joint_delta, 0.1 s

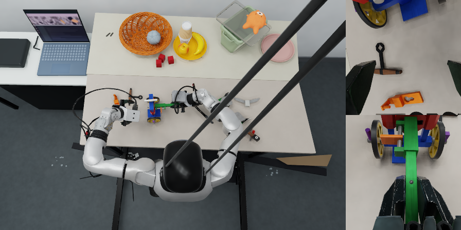R joints -85 -37 81 32 59 5 53, 326 40 80, -4 76 -65, 100 7 2, 11. L joints -59 97 -61 -2 -19 -11 -50, 292 229 82, 38 -35 -86, -88 14 -45, 80. Camera -37 39 1046, 31 0 -95, 1 -100 1

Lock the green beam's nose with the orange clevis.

R500500500500500500500489 L454412506716685234450502
